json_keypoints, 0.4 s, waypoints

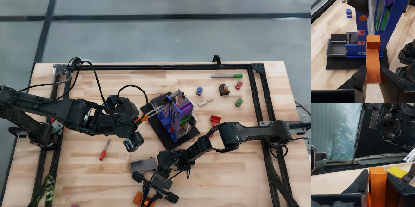R -251 64 53, -87 50 0, 49 86 16, 12. L -3 78 256, 35 -60 -72, -86 -52 1, 13. Camera -310 11 1041, 43 1 -90, 0 -100 -1
{"right": {"points": [-146.9, 4.0, 53.2, -258.9, 50.0, 50.2, -243.1, 77.5, 55.4]}, "left": {"points": [-45.3, 149.9, 342.5, -17.2, 69.7, 256.3, 10.8, 86.6, 255.9]}}

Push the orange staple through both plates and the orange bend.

{"right": {"points": [-147.5, 3.3, 53.0, -256.1, 55.2, 50.4, -246.2, 72.3, 53.7]}, "left": {"points": [-44.8, 149.8, 334.4, -10.7, 73.6, 247.6, 6.5, 83.9, 247.5]}}
